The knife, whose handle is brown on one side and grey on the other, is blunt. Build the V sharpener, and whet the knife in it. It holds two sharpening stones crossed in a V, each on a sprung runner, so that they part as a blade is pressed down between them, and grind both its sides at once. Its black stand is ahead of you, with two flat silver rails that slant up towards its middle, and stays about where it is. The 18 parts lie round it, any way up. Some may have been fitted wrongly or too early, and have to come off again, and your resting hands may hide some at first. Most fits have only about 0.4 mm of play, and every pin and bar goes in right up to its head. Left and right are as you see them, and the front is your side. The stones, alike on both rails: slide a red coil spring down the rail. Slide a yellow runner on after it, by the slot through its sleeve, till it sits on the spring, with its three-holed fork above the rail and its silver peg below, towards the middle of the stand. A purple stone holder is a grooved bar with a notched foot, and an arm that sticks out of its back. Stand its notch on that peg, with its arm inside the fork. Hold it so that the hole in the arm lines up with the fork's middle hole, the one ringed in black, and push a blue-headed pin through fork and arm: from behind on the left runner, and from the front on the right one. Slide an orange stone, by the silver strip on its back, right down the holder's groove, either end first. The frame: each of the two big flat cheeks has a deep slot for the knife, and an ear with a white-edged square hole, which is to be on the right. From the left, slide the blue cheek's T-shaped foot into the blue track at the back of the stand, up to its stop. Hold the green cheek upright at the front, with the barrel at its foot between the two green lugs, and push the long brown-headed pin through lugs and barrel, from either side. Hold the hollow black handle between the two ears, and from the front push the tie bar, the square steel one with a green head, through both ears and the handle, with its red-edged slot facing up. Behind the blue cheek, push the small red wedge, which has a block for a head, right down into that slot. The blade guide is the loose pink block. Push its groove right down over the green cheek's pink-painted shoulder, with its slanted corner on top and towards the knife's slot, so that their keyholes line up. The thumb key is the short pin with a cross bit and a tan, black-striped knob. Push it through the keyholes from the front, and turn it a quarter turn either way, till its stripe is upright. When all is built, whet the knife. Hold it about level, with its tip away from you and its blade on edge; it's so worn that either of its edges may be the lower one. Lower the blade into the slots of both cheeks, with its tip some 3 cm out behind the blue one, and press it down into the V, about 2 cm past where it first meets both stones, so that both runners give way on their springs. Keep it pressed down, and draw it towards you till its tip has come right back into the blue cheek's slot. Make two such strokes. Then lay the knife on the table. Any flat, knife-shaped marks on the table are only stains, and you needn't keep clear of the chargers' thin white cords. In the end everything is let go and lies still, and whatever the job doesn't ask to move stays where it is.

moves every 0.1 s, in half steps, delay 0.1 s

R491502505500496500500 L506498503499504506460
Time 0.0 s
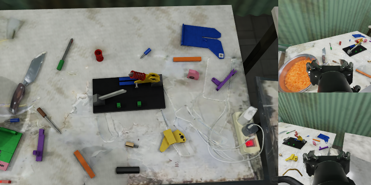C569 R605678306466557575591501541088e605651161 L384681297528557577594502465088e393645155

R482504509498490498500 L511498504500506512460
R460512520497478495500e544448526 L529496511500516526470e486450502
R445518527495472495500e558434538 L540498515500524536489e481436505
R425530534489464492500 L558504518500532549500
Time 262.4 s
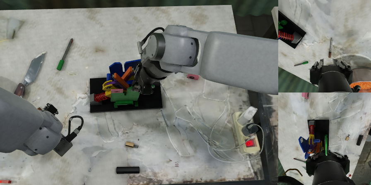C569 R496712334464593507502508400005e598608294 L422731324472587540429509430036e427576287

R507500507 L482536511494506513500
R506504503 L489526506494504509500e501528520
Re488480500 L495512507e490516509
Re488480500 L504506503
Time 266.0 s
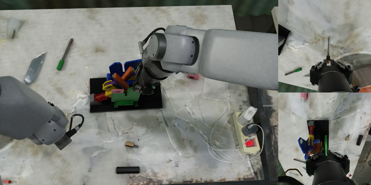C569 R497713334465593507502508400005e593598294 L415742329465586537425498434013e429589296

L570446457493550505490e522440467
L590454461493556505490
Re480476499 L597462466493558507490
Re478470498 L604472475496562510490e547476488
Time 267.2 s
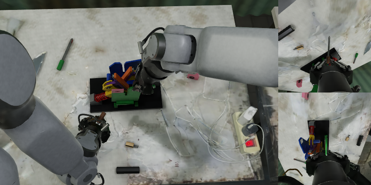C569 R497713334465593507502509400005e587589293 L473728319507581558417473548013e446581294

L611510505516554513490e484562536
Re488486498 L610512511518552511490
Re486484498 L611512517522552512490
L608518518524552516490e490576533
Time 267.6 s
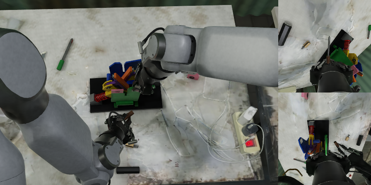C569 R497713334465593507502509400005e586588293 L495730321524574562446457572013e446592300

L610518523526550515490e485580530
L598518531524544512490
L587520535524540512490
L571518536523532510490e491558515
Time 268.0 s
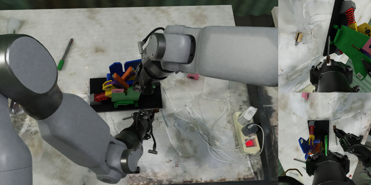C569 R497713334465593507502509400005e585587293 L516733326538566564480438576013e446606306

L553518531517524507490e486554512
Re490490498 L534512526510514504490
Re490490498 L521506522506508501490
L512500510e483520503
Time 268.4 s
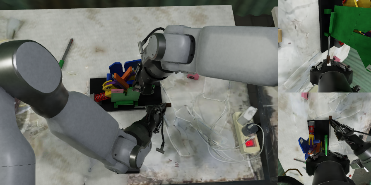C569 R497713334465593507502509400005e584586293 L525736331545562564495430571013e445614308

L504502501e479520503
hold
L506498499
L504496501
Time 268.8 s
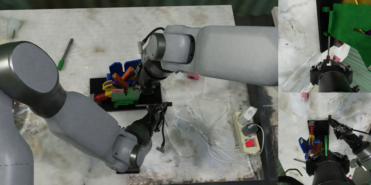C569 R497713334465593507502509400005e584586293 L525737332546561564496429570013e443616308

L504496501
L504496501
L504496501
L504496501
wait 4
R500502502
R499504506498502502496
R501506506496502501496
R502508502
